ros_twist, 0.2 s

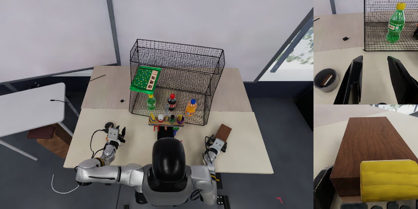R 262 -343 13, 79 -56 -26, -58 -82 0, 81. L 270 240 160, 95 -20 -24, -21 -98 -1, 30. Camera -150 38 1027, 55 1 -83, 0 -100 -1

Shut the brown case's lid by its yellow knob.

right_twist: {linear: {x: 0.001, y: 0.001, z: 0.001}, angular: {x: 0.00, y: 0.00, z: 0.00}}
right_gripper: {position: 0.081}
left_twist: {linear: {x: 0.000, y: 0.000, z: 0.000}, angular: {x: 0.00, y: 0.00, z: 0.00}}
left_gripper: {position: 0.031}
